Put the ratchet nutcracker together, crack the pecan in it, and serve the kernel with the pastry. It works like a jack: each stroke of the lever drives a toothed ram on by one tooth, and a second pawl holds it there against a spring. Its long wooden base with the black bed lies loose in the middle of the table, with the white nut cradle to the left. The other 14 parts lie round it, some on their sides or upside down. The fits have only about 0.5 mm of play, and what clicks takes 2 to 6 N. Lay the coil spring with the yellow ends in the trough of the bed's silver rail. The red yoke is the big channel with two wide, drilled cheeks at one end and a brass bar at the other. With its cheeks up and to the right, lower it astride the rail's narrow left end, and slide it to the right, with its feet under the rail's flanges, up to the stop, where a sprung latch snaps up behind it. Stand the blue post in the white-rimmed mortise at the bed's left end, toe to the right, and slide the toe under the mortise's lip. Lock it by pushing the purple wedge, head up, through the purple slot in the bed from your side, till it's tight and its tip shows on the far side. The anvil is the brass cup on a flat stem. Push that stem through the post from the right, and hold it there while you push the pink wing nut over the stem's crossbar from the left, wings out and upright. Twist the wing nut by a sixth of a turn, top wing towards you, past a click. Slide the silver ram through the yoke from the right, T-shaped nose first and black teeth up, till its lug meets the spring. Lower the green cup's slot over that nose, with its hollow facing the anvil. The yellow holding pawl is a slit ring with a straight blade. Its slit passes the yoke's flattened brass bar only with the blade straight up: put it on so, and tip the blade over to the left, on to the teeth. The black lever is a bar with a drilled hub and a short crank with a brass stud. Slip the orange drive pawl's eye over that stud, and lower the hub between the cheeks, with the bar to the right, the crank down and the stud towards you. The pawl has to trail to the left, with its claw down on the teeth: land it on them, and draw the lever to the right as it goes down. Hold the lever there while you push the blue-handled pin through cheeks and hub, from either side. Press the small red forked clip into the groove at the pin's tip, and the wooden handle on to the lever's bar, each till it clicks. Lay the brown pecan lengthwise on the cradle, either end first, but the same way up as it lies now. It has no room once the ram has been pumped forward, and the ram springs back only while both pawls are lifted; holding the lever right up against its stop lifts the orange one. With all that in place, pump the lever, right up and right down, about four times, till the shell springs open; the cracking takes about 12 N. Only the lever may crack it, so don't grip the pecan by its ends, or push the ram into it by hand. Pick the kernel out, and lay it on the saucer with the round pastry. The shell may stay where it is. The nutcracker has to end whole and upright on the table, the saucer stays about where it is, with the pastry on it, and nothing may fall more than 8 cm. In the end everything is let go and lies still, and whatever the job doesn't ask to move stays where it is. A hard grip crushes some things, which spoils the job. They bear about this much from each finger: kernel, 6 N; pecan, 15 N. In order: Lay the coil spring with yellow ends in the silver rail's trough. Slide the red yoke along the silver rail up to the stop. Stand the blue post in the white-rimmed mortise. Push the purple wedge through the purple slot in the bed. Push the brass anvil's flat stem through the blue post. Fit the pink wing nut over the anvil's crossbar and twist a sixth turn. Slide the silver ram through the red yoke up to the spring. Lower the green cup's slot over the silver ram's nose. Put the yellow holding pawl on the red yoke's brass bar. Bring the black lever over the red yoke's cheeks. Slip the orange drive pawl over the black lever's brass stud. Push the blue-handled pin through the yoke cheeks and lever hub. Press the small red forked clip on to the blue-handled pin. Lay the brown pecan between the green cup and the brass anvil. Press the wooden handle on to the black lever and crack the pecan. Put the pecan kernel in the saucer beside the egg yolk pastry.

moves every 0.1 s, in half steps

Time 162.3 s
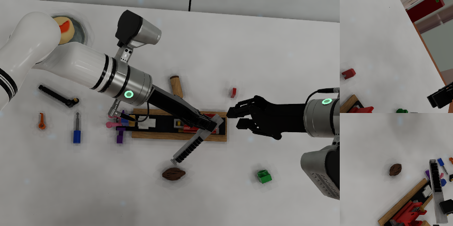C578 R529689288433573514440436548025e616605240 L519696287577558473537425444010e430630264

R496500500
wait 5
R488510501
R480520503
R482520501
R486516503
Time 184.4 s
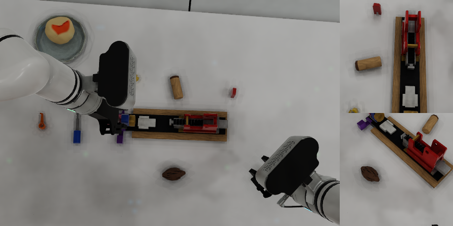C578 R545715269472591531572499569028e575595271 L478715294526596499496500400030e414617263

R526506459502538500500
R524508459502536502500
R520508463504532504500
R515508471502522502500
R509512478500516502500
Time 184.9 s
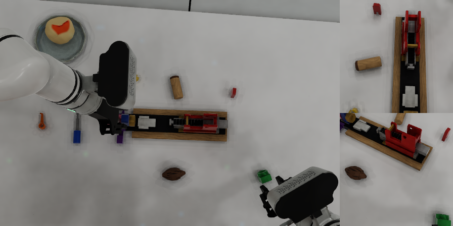C578 R550716261479589540588499548028e579610268 L478715294526596499496500400030e414617263

R507512486502514502500e525540481
R507512486502512502500e525538479
R509512487502512502500
R507510490502510502500
R505510490502510502500
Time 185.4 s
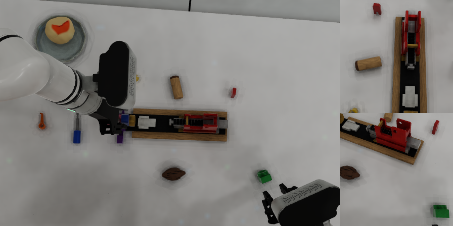C578 R552719258482588544592499539028e583618263 L478715294526596499496500400030e414617263

R505510490502510502500
R504506492500506500500
R500502496
hold
hold
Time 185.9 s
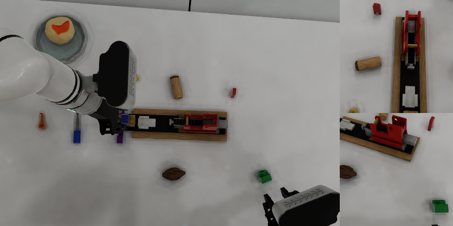C578 R553720256484588544593499536028e584621262 L478715294526596499496500400030e414617263

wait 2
R495510518
R490518531
R490518533
R491516522
R495510512e508498498
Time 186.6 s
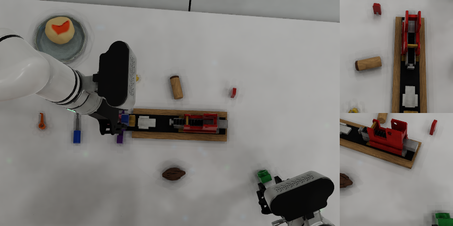C578 R550723262483588545593499536028e582619264 L478715294526596499496500400030e414617263

R496510508e512502495
R502514508
R500514508
R500512504
R498514502
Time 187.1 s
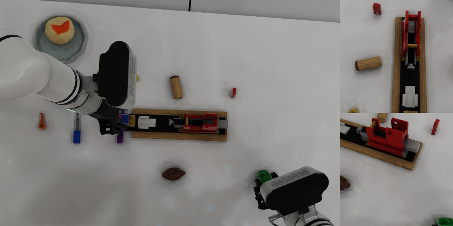C578 R550726264484588545593499536028e583620263 L478715294526596499496500400030e414617263

R498514504
R498510502
R500504500e510502495
Re512502495
R504502500500502500491
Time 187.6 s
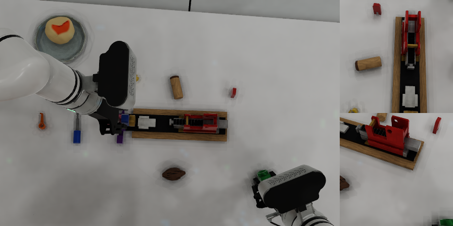C578 R549728265483588545593499536027e583620262 L478715294526596499496500400030e414617263

R502502500500502500491
R502500500500500500483
R500500500500500502486
R500500500500500500491
R504502500500500500491
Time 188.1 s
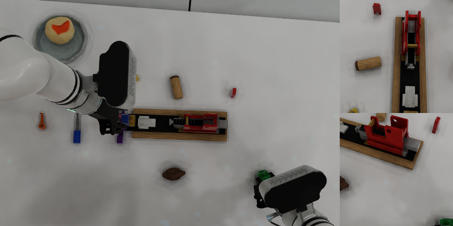C578 R549728265483588545593500536021e584620262 L478715294526596499496500400030e414617263

R502502500500500500491
hold
hold
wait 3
R500490500
R500476500
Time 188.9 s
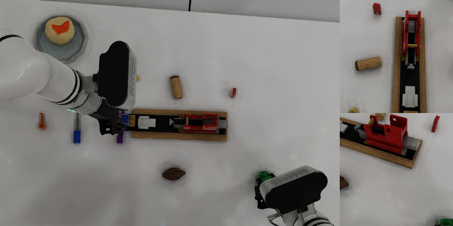C578 R550727264484588544593500536021e584620262 L478715294526596499496500400030e414617263

R498466504
R498464508
R498478508
R496490508
R496496506
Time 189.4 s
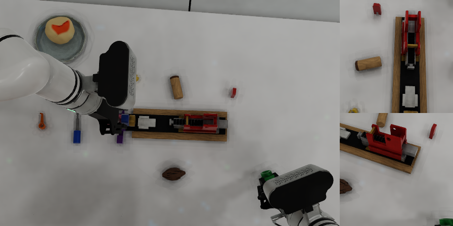C578 R550722264484588544593499536021e585617264 L478715294526596499496500400030e414617263

R494496504
R494496504
R494496504e508500498
R496498502e508500496
hold
hold
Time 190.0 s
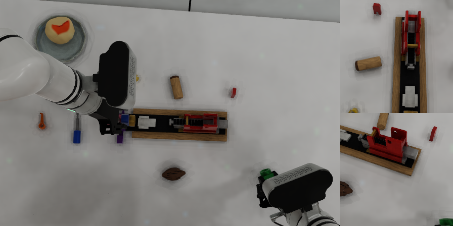C578 R550722265483588545593499536020e585616263 L478715294526596499496500400030e413617263

hold
L470492498496504502500
L442486497492508504500
L430486502492506506500
L456490500494504504500
L466492498494502502500
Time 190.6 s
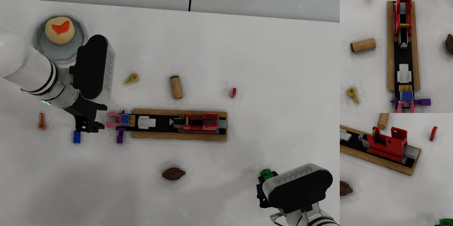C578 R550722265483588545593499536020e585617263 L467712293523597493490495401030e411615263

L466492498496504500500
L464492502496504502500
L470494500
L478494501498502502500
L482494501
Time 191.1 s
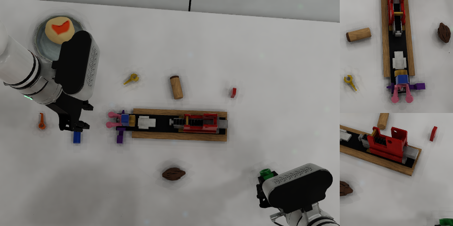C578 R550722265483588545593499536020e585617263 L460711293522597489487492401030e410613263

L482496499498500500500
L484496501498502500500
L482498499
L486496501498500502500
L490496501
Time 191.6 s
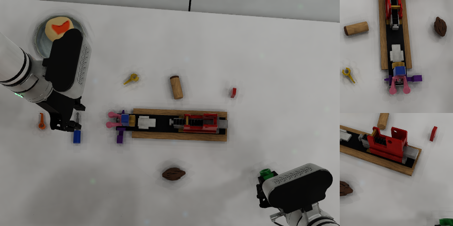C578 R550722265483588545593499536020e585615264 L457710292521597488486490401030e409612262

L496498500
hold
hold
R486464507490488501490
R471426516480476499490
R460420538486468497490
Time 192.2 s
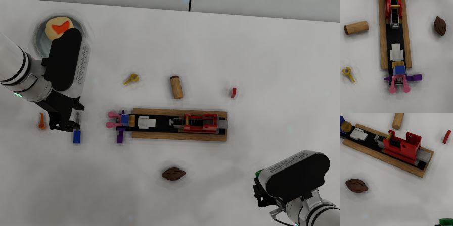C578 R545714265479592534589504546021e582601268 L456710292521597488486490401030e409612263

R458438542492466494490
R452462539494464492490e408392511
R448476541498464492490e398416503
R444488539499460490490
R442494533500460492490
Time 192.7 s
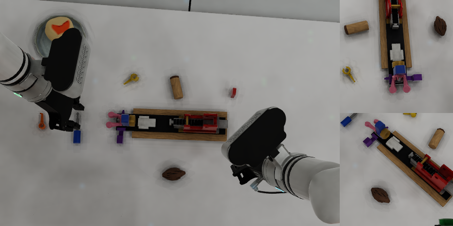C578 R533706275476595522570501571021e563577270 L456710292521597488486490401030e409612263

R444498533500462492490
R443500529498462492490e435482489
R444500531500462494490
R448500531500460494490
R445502529500462494490
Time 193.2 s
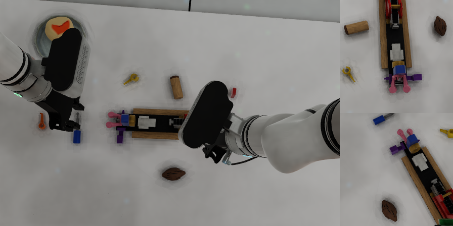C578 R519706284475596514543498590021e552575268 L456710292521597488486490401030e409612263

R445504529500462494490
R445510527498462496490
R447514527498464498490
R473512511498480498490e511534509
R482522503496484498490e513540511
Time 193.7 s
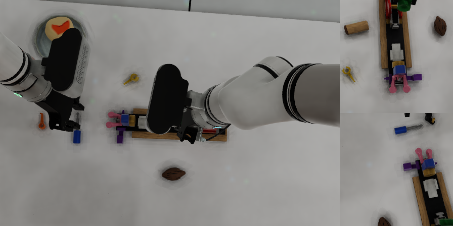C578 R507708290474596506517498599021e550581270 L456710292521597488486490401030e409612263

R484530509498480498490
R478530509498486500490
R484526499496488500490
R486520501496490500490
R492514500
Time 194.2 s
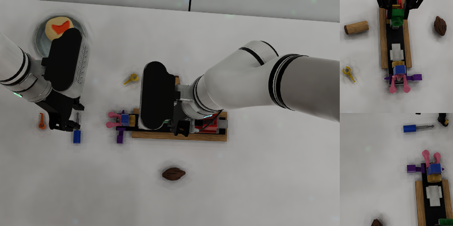C578 R503713293474597502505499600021e550591271 L456710292521597488486490401030e409612263

R496514496
R498516496
R498518496
R498518496
R498516498500498500490
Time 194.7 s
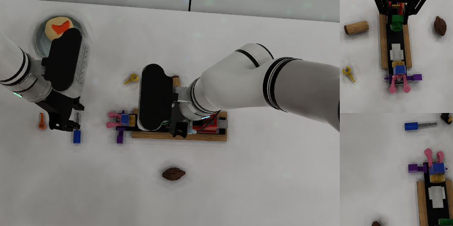C578 R502717293474597501505500600021e550594271 L456710292521597488486490401030e409612263

R498510498
R500506498
hold
hold
R498502496
R498502496
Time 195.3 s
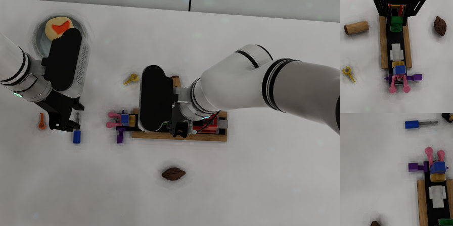C578 R502718293474597501504500600021e550596271 L456710292521597488486490401030e409612263

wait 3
R500502500
R502504500
R502506500
R502508500
R502510500
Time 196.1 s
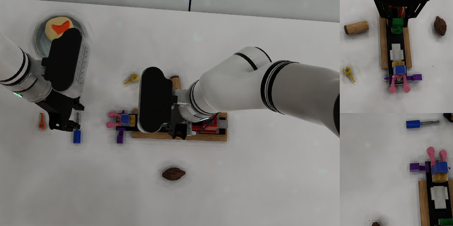C578 R502719293474596501504500600021e550596271 L456710292521597488486490401030e409612263

R504510502
R504512502
R502514500
R502512500
R504512498
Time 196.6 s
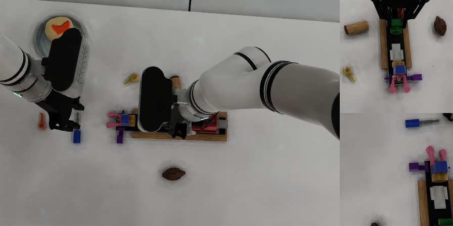C578 R502719293473596501504500600021e550597271 L456710292521597488486490401030e409612263

R504512498
R504512498
R504512498
R504512498
R504512498
R504512498
R504512498
R506512498
R506512498
R504512498
R504512498
R506508498
R506502498
R506498498
R506492498
R504494498
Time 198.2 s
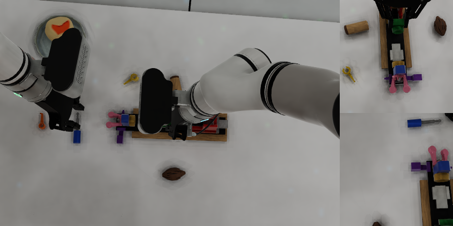C578 R502719292474596501504500600021e550597271 L456710292521597488486490401031e409612263

R502496504
R502498504
R504498504
R504498504
R502500504
hold
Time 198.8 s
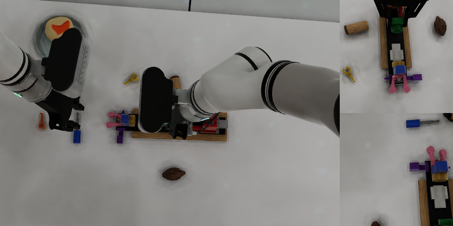C578 R502719293474596501504500600021e550596271 L456710292521597488486490401031e409612263

hold
hold
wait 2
R500500498500500502490
R500504500
R500506502
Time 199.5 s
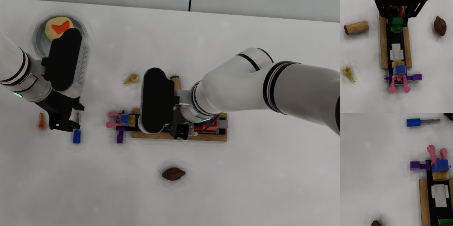C578 R502719293473596501504500600021e550597271 L456710292521597488486490401031e409612263

R498510502
R498514498
R498508498
hold
hold
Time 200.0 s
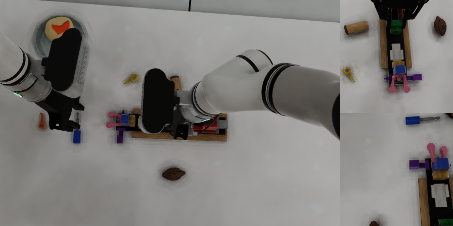C578 R502721293473596501504500600021e550599271 L456710292521597488486490401031e409612263

hold
R498506500
R500512500
R500512498
R500506498
hold
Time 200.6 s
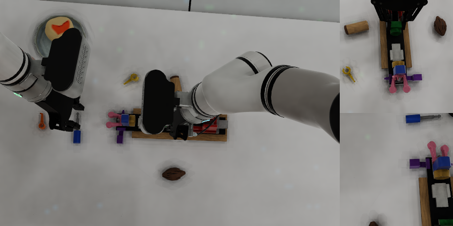C578 R502722293473596501504500600021e550600271 L456710292521597488486490401031e409612263

hold
hold
R500502500500500500514
R500502500500500500514
R500502500500500500511
hold
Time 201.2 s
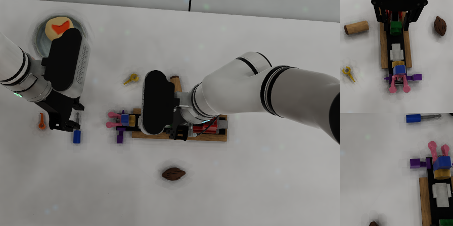C578 R502723293473596501504500600033e550600271 L456710292521597488486490401031e409612262

hold
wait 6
R502492500 L507506512502486500493
R504486500 L515512521504472502493
R506470502 L519514525506468504494
R508460506 L521516523506468502500
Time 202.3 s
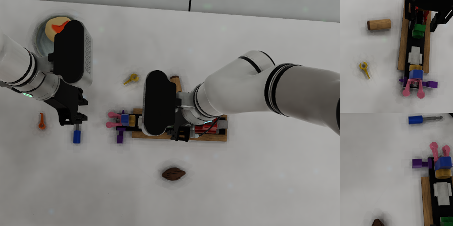C578 R503719292473596501504500600033e551597271 L459712297521598494506493400024e409613262

R506472508 L519516525506468500500
R502488508 L517516523506468500500
L519514525506466500500
L521516525506468500500
L519514523506472498500
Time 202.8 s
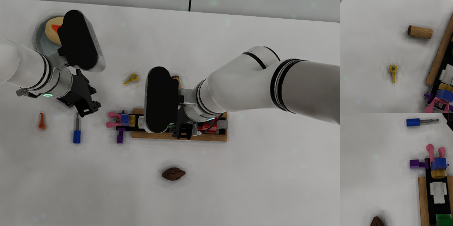C578 R504717292473596501504500600033e552595271 L464715303521598506536498407024e409615261

L519512517506476498500
L513510513504480498500
L508506508502490498500e502516494
L506506508502490500500e502516494
L506508504502488500500
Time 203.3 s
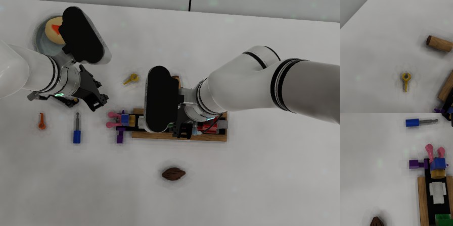C578 R504717293473596501504500600033e552594271 L466717307521597512550500414024e410618260

L510508505502488498500
L511508509502486498500
L508508508502488498500
L506504504
hold
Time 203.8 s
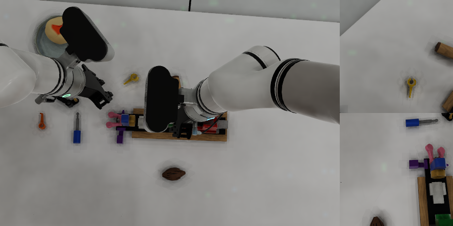C578 R504717293473596501504500600033e552594271 L467718308521597515558500418024e411620260

hold
hold
L525510517
L548518534
L558514531
L553514525
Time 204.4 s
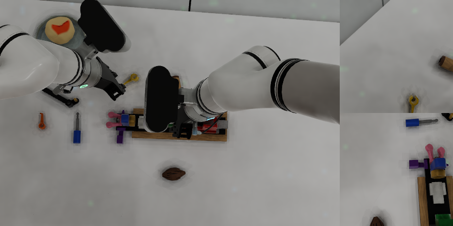C578 R504717293473596501504500600033e552594271 L474721314520597515558500419024e419622264

L543514524
L541512520
L535510514
L522506509
L514508505
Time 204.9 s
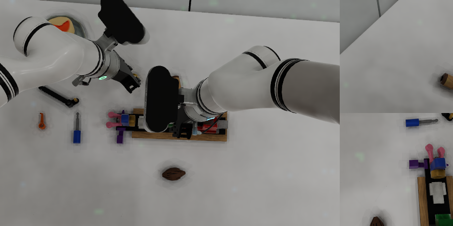C578 R504717293473596501504500600033e552594271 L481724318521597515558500418024e428624267

L510512503
L508514502
L510512501
L508512504
L508512504
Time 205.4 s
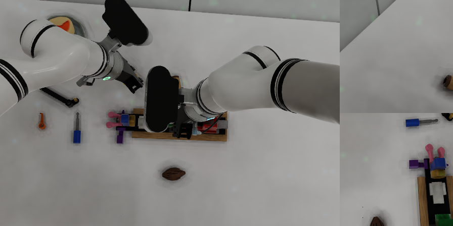C578 R504717293473596501504500600033e552594271 L482728318521597515558500418024e431626267

L506508502
L506502500
L504498502
L502498502500500500494
L502498502500500500494
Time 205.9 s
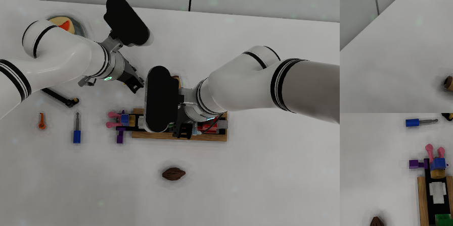C578 R504717293473596501504500600033e552594271 L482729319521597515558500418020e432626267

L502498500500500500488
L502500500500500500490
L500500500500500500491
L500500500500500500492
L500500500500500500495
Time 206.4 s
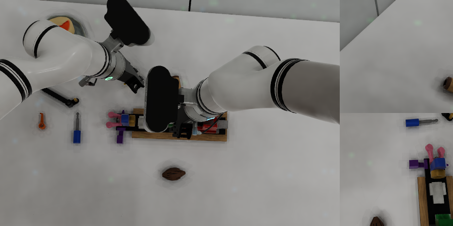C578 R504717293473596501504500600033e552594271 L483729319521597515558500418014e431626267

L500500500500500500495
L500500500500500500504
L500502500
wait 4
R502456500502496502491 L502478498
R504412500506492504491 L502456498498498498500
R501402512508492506486 L504458500494490494500
